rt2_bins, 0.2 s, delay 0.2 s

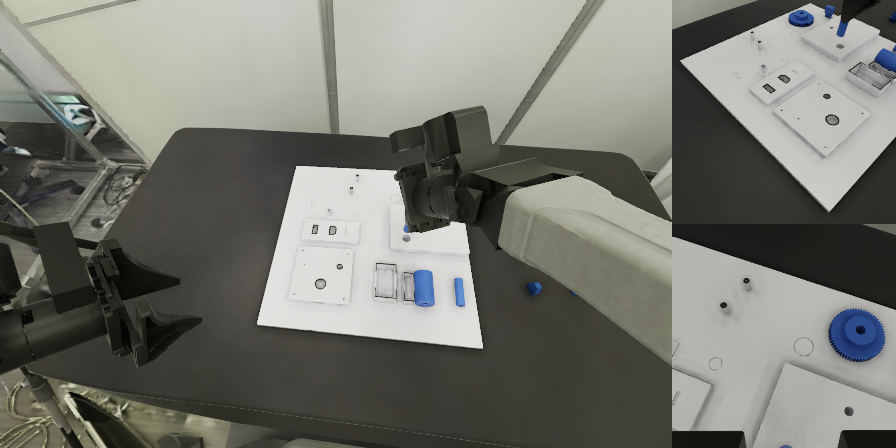R 478 -83 86, 60 21 -78, 33 -94 0, 12. L 297 262 119, 60 -61 -51, -70 -71 2, 74. Camera 191 13 515, 54 8 -84, 8 -100 -4

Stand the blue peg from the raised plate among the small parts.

0 129 128 135 128 127 130 236 128 128 128 128 128 128 0
